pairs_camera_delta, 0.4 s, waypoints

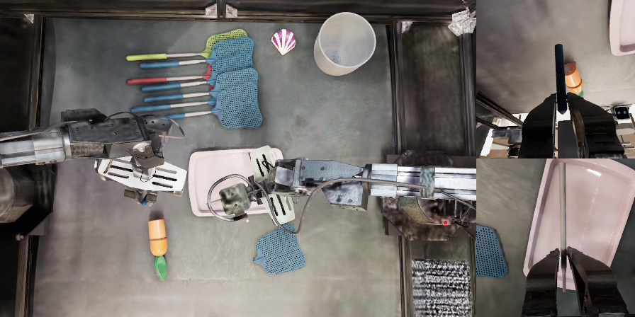R 36 66 789, -31 17 93, -32 -95 7, 7. L -187 83 735, -14 51 85, 98 19 4, 11. Camera 854, 4 -10 -99

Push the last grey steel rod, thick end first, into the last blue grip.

R: position x=-27 y=-78 z=-62 rotation rx=+0.1 ry=-3.0 rz=-24.8 grip=-7 | L: position x=+24 y=+9 z=-20 rotation rx=+27.1 ry=+7.7 rz=+3.1 grip=-11
